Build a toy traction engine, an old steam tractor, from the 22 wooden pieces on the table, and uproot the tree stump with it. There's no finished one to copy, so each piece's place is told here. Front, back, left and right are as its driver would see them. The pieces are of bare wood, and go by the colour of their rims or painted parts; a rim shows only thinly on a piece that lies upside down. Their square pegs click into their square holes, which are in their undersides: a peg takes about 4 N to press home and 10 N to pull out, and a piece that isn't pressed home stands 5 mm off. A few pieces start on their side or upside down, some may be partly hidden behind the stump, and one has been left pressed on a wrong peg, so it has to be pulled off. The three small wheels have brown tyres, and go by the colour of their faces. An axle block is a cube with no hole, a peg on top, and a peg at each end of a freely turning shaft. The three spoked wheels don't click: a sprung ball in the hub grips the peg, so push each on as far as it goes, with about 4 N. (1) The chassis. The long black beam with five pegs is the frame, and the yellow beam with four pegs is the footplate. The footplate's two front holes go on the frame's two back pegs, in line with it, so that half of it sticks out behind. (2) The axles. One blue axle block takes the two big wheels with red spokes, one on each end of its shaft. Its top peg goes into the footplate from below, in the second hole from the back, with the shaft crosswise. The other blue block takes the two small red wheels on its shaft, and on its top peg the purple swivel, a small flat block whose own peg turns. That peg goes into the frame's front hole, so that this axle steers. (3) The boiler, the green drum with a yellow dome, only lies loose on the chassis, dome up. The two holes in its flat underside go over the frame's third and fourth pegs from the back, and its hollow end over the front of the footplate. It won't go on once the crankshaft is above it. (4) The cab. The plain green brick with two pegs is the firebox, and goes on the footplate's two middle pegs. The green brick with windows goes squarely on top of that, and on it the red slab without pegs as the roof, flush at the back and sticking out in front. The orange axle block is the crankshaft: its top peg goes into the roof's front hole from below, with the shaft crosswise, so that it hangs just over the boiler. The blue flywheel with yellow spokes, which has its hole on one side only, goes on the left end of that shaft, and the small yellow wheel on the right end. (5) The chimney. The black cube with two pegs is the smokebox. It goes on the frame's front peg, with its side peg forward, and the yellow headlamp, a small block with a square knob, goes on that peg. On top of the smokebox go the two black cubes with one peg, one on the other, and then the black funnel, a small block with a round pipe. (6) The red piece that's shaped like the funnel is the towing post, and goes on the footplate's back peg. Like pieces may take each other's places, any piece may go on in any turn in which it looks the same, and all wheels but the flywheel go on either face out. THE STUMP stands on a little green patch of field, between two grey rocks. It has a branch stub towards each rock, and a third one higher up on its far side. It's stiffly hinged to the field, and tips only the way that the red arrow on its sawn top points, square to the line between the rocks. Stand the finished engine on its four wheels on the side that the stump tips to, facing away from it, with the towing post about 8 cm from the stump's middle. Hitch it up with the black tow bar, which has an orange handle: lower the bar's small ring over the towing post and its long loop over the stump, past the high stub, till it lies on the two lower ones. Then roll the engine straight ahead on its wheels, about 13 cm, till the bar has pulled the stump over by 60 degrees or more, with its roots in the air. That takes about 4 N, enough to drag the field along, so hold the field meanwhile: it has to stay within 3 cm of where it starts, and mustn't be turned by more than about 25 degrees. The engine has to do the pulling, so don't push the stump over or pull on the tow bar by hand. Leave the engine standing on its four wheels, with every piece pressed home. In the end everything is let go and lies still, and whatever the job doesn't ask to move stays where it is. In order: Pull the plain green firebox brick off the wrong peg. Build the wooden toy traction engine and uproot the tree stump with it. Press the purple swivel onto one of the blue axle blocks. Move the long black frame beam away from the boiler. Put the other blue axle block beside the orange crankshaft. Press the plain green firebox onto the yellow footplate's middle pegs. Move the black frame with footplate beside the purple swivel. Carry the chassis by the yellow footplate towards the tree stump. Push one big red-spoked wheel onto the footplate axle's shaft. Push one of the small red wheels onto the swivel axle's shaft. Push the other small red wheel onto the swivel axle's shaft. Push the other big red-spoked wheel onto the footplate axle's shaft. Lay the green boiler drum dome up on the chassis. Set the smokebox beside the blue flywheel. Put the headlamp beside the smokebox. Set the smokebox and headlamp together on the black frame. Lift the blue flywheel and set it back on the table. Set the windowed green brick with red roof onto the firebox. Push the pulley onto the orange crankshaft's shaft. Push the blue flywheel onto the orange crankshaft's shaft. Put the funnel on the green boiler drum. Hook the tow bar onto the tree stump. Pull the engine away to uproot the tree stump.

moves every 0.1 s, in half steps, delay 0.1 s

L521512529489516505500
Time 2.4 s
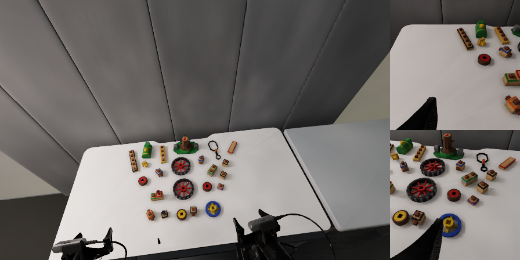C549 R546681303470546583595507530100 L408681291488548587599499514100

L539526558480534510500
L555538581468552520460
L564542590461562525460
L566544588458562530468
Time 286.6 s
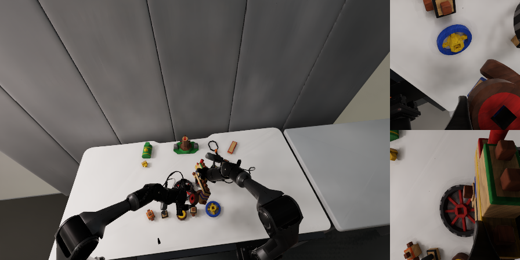C549 R506711358454582534586551493031 L495704328561577517511471595051

L505494504
L503492505
L503492505
L503492505
L502494503
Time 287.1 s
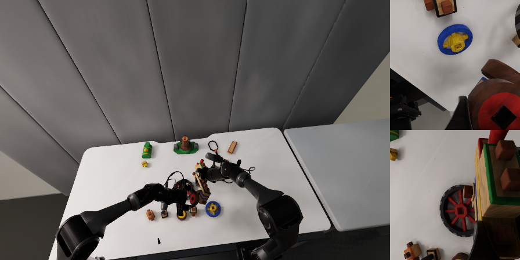C549 R506711358454582534586551493031 L496704328561577516511471595051

L501496502
hold
hold
L503500500
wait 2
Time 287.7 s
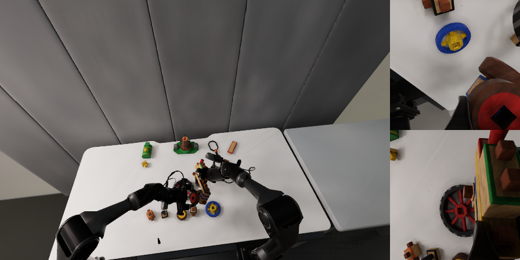C549 R506711358454582534586551493031 L496703328562577517511471595051

hold
L503504500
hold
hold
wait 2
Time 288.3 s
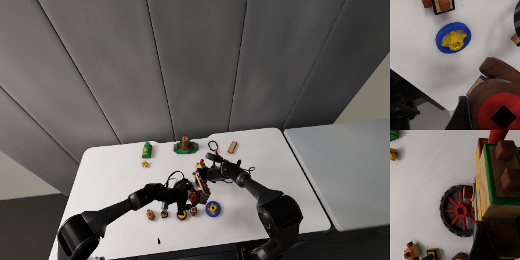C549 R506711358454582534586551493031 L496704328561577517511471595051

L503502500
hold
L503502500
L503502500
L506502501
L503502500
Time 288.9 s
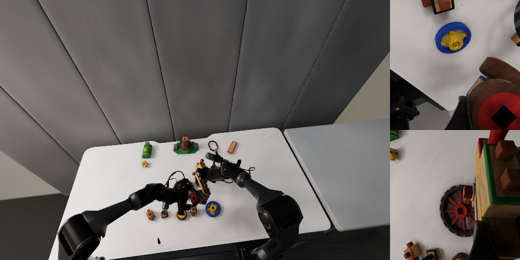C549 R506711358454582534586551493031 L497704329561577517511471595051

hold
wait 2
R494494499501502504490 L505506497499502498490
R487488499500504507490 L508510494497504500490
R483484500500506510490 L513516493494506499490
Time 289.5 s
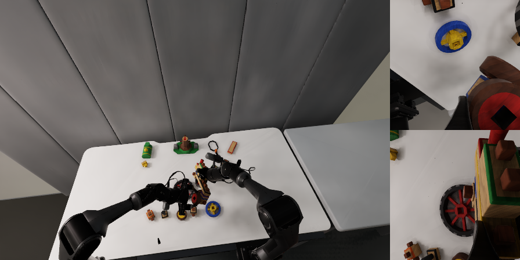C549 R506711358454582534586551492031 L498705329562577516510472595051

R480478502500506510490 L513518491496508501490
R485480503501506509490 L509512491497508500490
R485480503500508510490 L506508491497506500490
R485480503500508510490 L504508492
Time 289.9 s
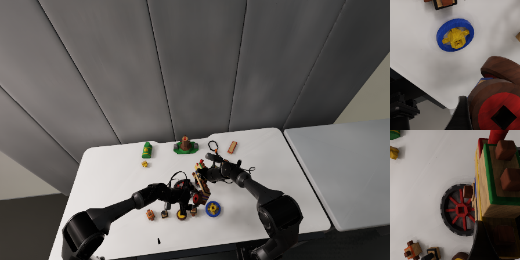C549 R506711358454582533586551494031 L499706328563576515511472595051

R485480503500508510490 L504508492
R484480502498510511490 L503508490
R484480502498510511490 L501508492
R485480503499510508490 L501506492
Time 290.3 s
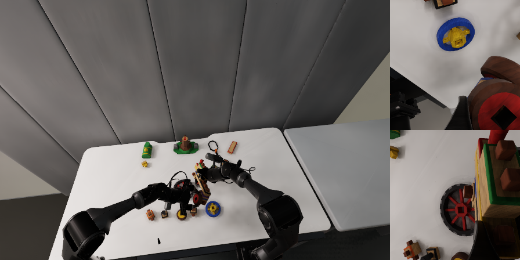C549 R506711358454582533586551494031 L499706328563576514512473595051

R485482503499508508490 L503506493
R487482502499508508490 L504506492
R487484499497506507490 L504506492
R487484499497504507490 L504506492
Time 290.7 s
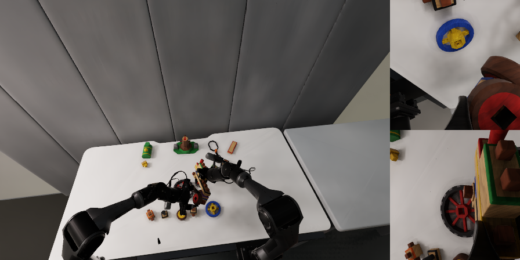C549 R506711358454582534585552492031 L499706329563576514512472595051

R487484499497506507490 L504506492
R487484499497504507490 L504504492
R487484499497504507490 L504506492
R487484499497504507490 L504506492
R487484499497504507490 L504506492
R487484499499504506490 L504506492
R487484499499504506490 L504506492
R497496500500502503490 L500502500495508496490
R508506501502500499490 L493498507490514490490
R506504501 L494500509487520485490
R506504501 L495500506487522482490
R506504498 L498500504491514487490
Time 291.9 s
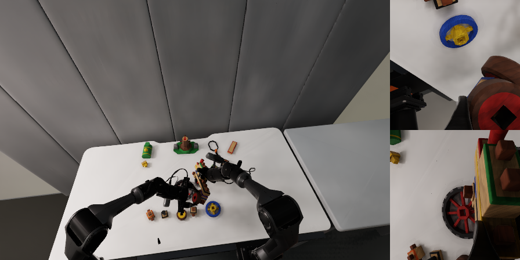C549 R506711359453581535585553491031 L498706330568573505518477596051

R506504498 L498498501495508493490
R506504498502496496490
R506504498502496496490
R506504498
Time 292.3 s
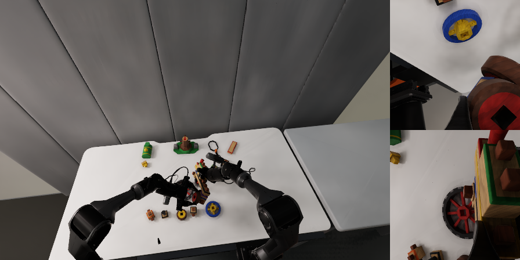C549 R506711359453581535584553491031 L498707330571571499522479595051

R504502499
R504502499
R504502499
R504502499
R504502499
R504502499
R503502500
hold
L498500501500498500517
